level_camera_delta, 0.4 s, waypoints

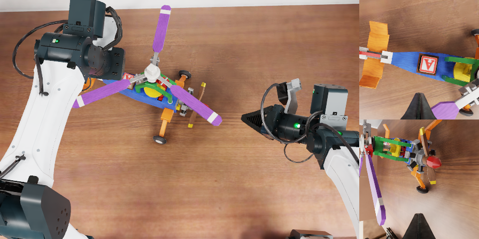R 153 731 282, -77 49 40, 54 84 1, 0. L -165 675 392, 6 90 43, 99 1 -15, 0. Camera 904, -1 93 36, 100 1 0

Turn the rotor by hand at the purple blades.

R500500500500500500500 L500534499498500499500
